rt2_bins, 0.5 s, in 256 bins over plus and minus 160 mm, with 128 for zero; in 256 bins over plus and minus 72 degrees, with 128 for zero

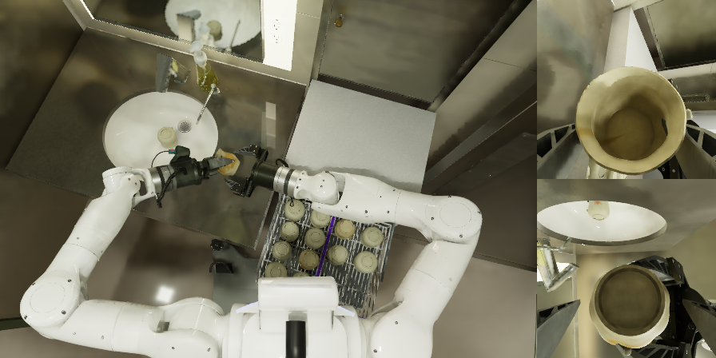R 442 172 140, 33 91 -25, -94 34 3, 85. L 443 186 139, 37 -86 -35, -4 -39 92, 65. Camera 80 46 1135, 31 2 -95, 3 -100 -1

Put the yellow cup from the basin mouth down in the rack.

0 130 132 126 128 128 128 0 128 128 128 128 128 128 96
